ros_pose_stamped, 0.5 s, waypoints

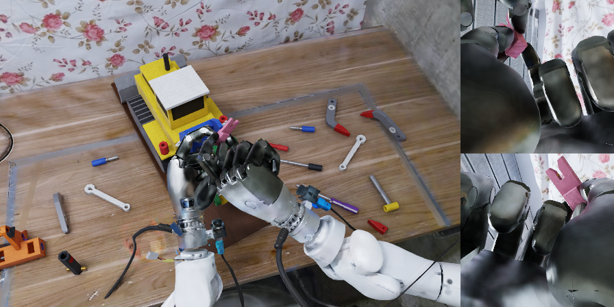R 446 -8 359, 97 25 -8, 13 -73 -67, 15, tips 54 -141 239, 54 -168 240, 48 -134 149, 70 -130 139, 78 -143 115. L 446 -3 356, 22 -70 68, 97 24 -6, 10, tips -21 146 234, -23 164 234, -7 147 143, 14 148 139, 24 161 123. Camera 64 92 893, 54 -16 -83, -29 -96 0
right_pose: {position: {x: 0.4461, y: -0.0084, z: 0.3589}, orientation: {x: -0.711, y: 0.179, z: -0.598, w: 0.324}}
right_gripper: {position: 0.0152}
right_thumb: {thumb_x: 0.0535, thumb_y: -0.1414, thumb_z: 0.2392}
right_index: {index_x: 0.0538, index_y: -0.1675, index_z: 0.2396}
right_middle: {middle_x: 0.0483, middle_y: -0.1340, middle_z: 0.1491}
right_ring: {ring_x: 0.0702, ring_y: -0.1301, ring_z: 0.1390}
right_little: {little_x: 0.0783, little_y: -0.1429, little_z: 0.1154}
left_pose: {position: {x: 0.4463, y: -0.0032, z: 0.3561}, orientation: {x: 0.221, y: 0.331, z: -0.576, w: 0.714}}
left_gripper: {position: 0.0100}
left_thumb: {thumb_x: -0.0211, thumb_y: 0.1464, thumb_z: 0.2338}
left_index: {index_x: -0.0226, index_y: 0.1641, index_z: 0.2337}
left_middle: {middle_x: -0.0068, middle_y: 0.1475, middle_z: 0.1427}
left_ring: {ring_x: 0.0138, ring_y: 0.1482, ring_z: 0.1391}
left_little: {little_x: 0.0242, little_y: 0.1612, little_z: 0.1227}

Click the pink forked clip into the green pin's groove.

right_pose: {position: {x: 0.4475, y: -0.0109, z: 0.3589}, orientation: {x: -0.711, y: 0.179, z: -0.598, w: 0.323}}
right_gripper: {position: 0.0370}
right_thumb: {thumb_x: 0.0504, thumb_y: -0.1318, thumb_z: 0.2437}
right_index: {index_x: 0.0521, index_y: -0.1762, index_z: 0.2429}
left_pose: {position: {x: 0.4472, y: -0.0030, z: 0.3554}, orientation: {x: 0.218, y: 0.332, z: -0.576, w: 0.714}}
left_gripper: {position: 0.0000}
